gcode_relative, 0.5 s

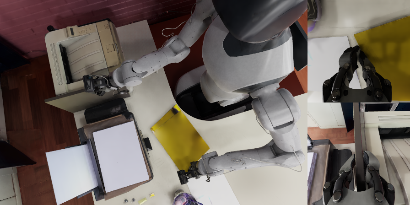R 634 -143 286, 87 -14 -47, -14 -99 4, 18. L 292 417 11, 34 14 -93, -5 -98 -17, 0. Camera 439 215 1193, -8 -21 -98, -94 35 0

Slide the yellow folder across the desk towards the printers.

T1 G91 G1 X0.0 Y0.0 Z0.0 A0.0 B0.0 C0.0 S0.0
T2 G91 G1 X8.0 Y-27.5 Z-0.2 A-1.6 B1.3 C0.2 S0.0
